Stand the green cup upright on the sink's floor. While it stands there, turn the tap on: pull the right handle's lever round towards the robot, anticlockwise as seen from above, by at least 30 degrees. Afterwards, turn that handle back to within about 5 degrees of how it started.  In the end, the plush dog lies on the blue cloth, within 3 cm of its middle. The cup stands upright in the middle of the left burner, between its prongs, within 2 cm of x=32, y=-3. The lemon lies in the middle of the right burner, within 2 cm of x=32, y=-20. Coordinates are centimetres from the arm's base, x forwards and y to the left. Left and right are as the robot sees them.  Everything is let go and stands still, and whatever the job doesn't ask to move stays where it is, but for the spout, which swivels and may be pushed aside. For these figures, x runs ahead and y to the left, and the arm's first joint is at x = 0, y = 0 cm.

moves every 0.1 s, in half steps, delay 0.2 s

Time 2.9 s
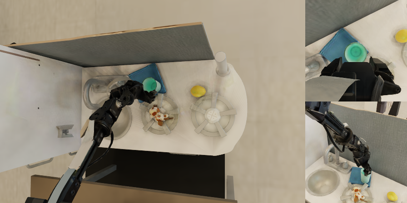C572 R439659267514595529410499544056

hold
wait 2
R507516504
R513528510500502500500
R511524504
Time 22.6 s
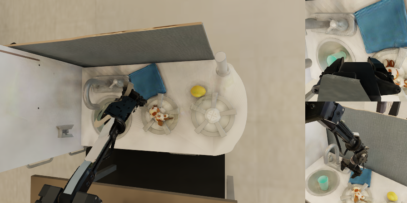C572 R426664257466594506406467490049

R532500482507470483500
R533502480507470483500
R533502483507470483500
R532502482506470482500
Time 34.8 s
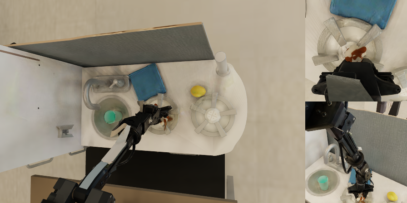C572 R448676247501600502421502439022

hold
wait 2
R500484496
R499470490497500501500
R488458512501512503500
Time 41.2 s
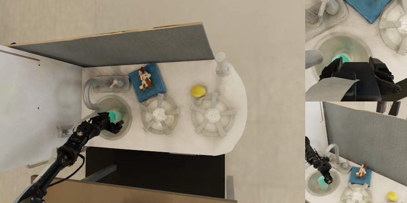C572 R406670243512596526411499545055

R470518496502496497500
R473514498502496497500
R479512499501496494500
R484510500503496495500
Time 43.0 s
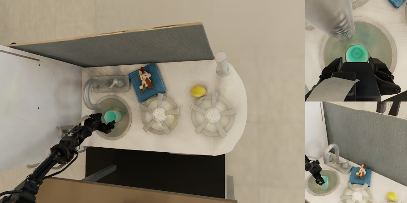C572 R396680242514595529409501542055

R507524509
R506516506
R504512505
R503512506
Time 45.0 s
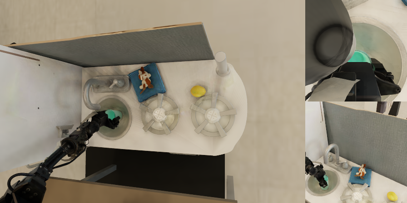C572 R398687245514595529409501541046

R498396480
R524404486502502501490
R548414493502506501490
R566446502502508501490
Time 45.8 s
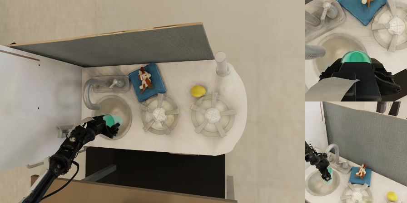C572 R413662242516595528413500549046

R569494508500508500490
R571492514503512502490
R570492516503514502490
R564492517503514502490
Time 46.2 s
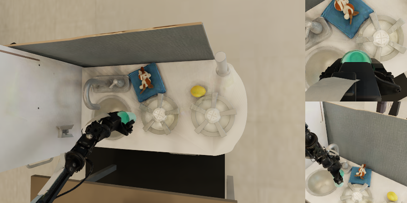C572 R425662245516595528414500551046

R538494511502508501490
R532502505
R530508504500504500490
R530510504
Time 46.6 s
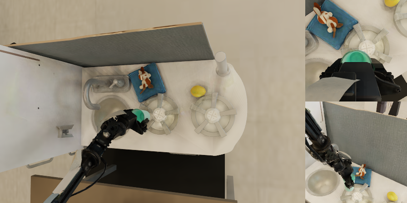C572 R435661247517594528416499554046

R525508505
R520508502
R517504503498500499490
R515504502
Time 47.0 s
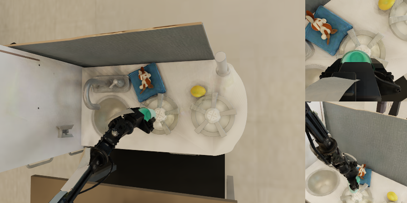C572 R440663247518594528418499558046

R515504502
R514506499
R512504503
R505502503
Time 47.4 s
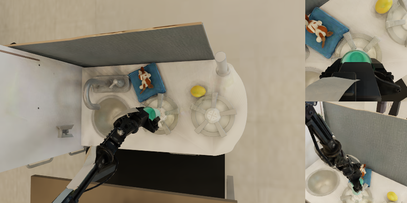C572 R443664248518595527418500557046

hold
hold
hold
hold
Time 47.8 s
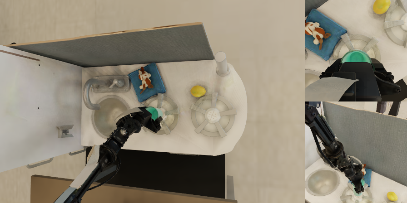C572 R444664248518595527418500557046

R494508494498500499490
R492514490
R490516489
R494514487
R492510490497496501490
R493512496
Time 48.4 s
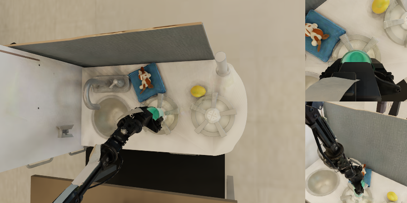C572 R444666248519594528419499559046

R495514501
R496514502500500500490
R494508503
R496502502
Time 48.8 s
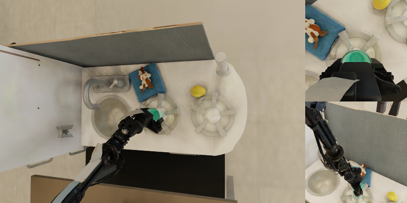C572 R444669247519595526419500559046

R495500501
R496502500
R496500502
R496500500
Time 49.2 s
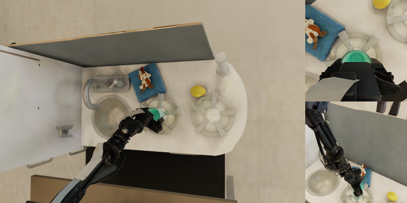C572 R444669247519595526419500559046

hold
hold
hold
hold
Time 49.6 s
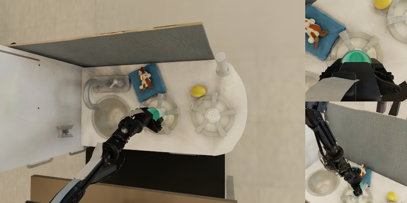C572 R443669247519595526419500558046

R498500499500500500514
R500500500500500500510
R500500500500498500508
hold
hold
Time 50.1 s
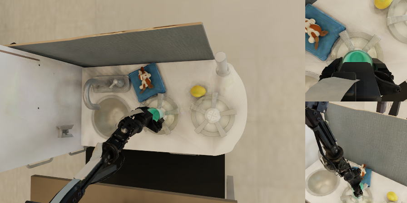C572 R443669247519595527419500558055

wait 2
R496464486498502499500
R493428473498504499500
R504422493503518502500
R520436514504526505500
R533472519499534509500
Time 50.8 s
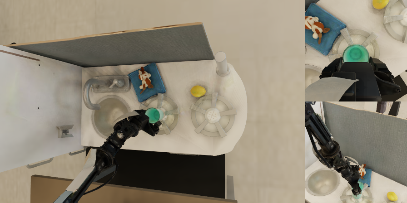C572 R442660245519595525419500559055

R540498523496538511500
R548508521494540510500
R548508521496540511500
R550504525496540511500
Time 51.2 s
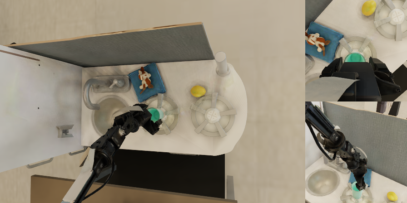C572 R448656249518596519435497576055

R553502529496540511500
R553504529496540511500
R551504528496542511500
R549508524496542514500
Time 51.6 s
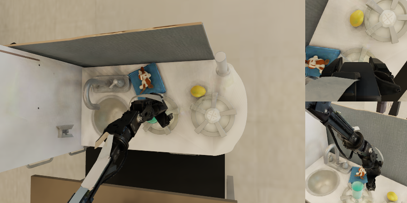C572 R457657255515598512456496590055

R545512522496542514500
R542518520496542511500
R539522521496540511500
R535528516496536511500
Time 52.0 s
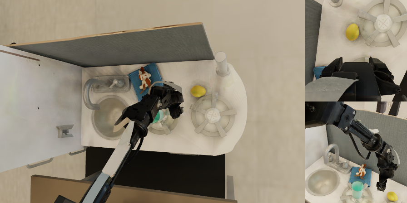C572 R465658261510599506483496598055

R530528513496532511500
R523524509497528510500
R517520507498522508500
R511518504498518508500
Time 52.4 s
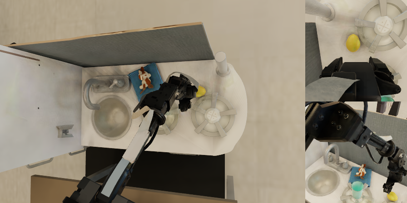C572 R471663264505600502504498600055

R510516503499516506500
R510514503500514504500
R510512503499514506500
R508512502499514506500
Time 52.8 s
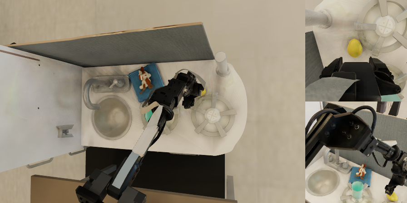C572 R473666265503600501512499599055

R508512502499512506500
R507506500500510504500
R503502499501506503500
hold
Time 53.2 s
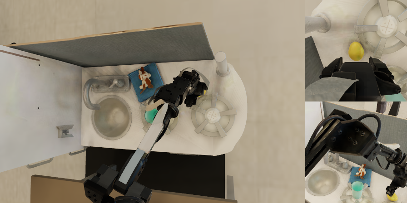C572 R474668266501600500518500598055

hold
hold
R502516501501504503496
R504532505502502501500
R503536502503502499500
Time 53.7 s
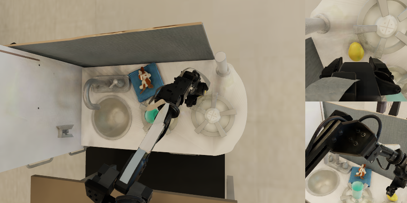C572 R474669266501600500519500598054

R503522499
R500516500
R502518501
R503518499
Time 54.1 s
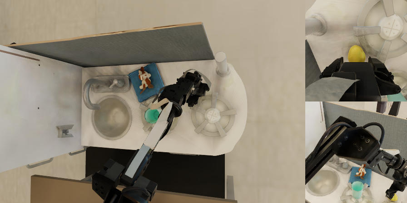C572 R474674266501600501519499598052

R502516501
R502514501
R502516501
R502514501
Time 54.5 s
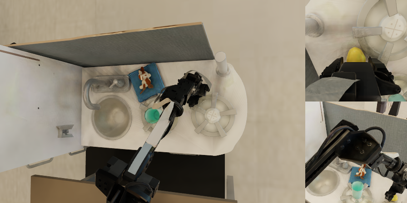C572 R474677266501600500519500598052

R502508501500502500495
R502504501502502501495
R502500501502502501492
R502500501500502500492
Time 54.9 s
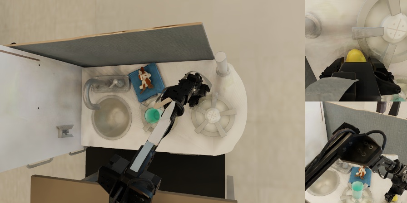C572 R474679266501600500519500598047

R502500501500500500492
R502502501500500500492
R502500501500500500492
R500500500500500500492
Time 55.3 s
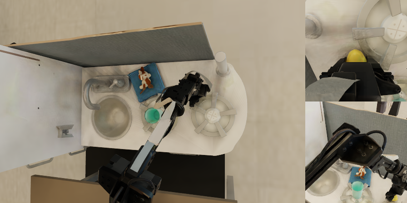C572 R474679266501600500520499598035

R500500500500500500492
R500500500500500500492
R500500500500500500492
R500500500500500500495
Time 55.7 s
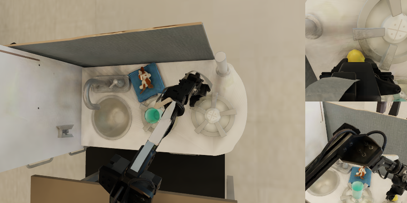C572 R474679266501600501520499598029

R500500500500500500506
hold
hold
hold
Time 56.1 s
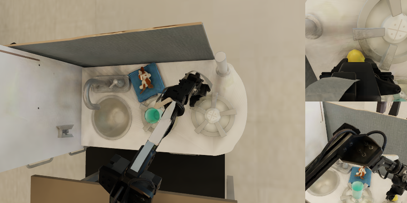C572 R474679266501600501520499598029

hold
R499484497499502502500
R498466492496502502500
R500450493
R504438493500504500500
R519456472503506499500
R533474452505506499500
R540488440503506499500
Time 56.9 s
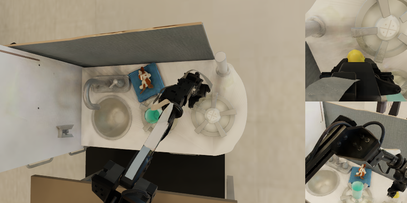C572 R475671264500600499522501598029

R539492442502508501500
R526492460
R519500467
R515508474501502498500
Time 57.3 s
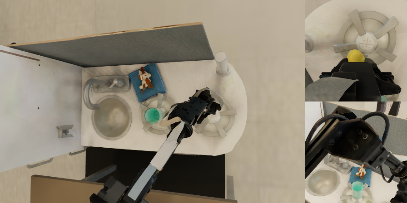C572 R482670252499600500526501597029

R512510475
R509504484
R502508492
R502514497
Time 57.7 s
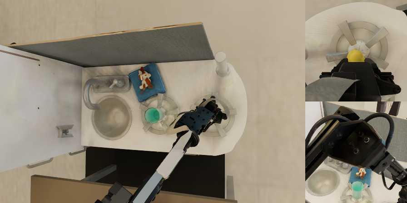C572 R485672248500600500527500596029

R499516497
R501514498
R501516498
R499516497
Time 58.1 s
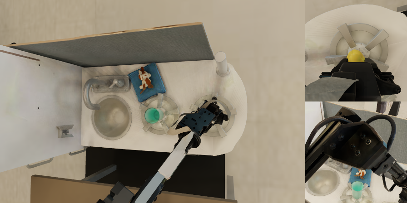C572 R485673248500600501527499596029

R501512498
R500504500
hold
hold
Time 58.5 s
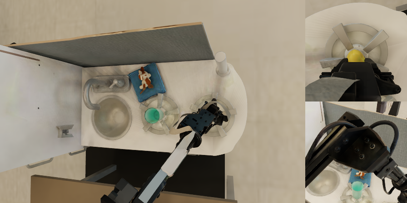C572 R485676247500600500527500596029

hold
R502500501500500500526
R502500501500500500526
R500500500500500500516
hold
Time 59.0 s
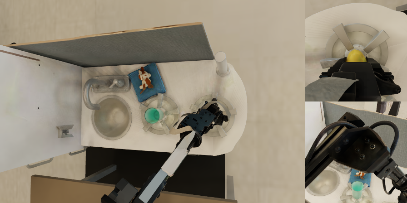C572 R485676248500600500527500596053

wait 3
R499474495
R495448492498500503500
R491430483
R488420477
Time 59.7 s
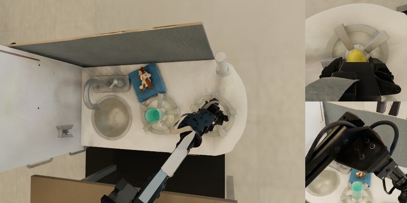C572 R485673247499600500527501596055

R481428461501500498500
R479434453504500498500
R488460470
R498482492
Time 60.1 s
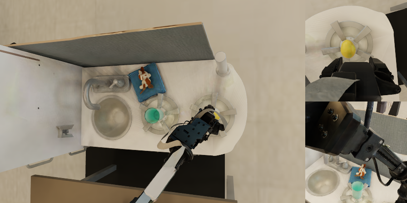C572 R481659240499600499526501596055

hold
hold
hold
hold
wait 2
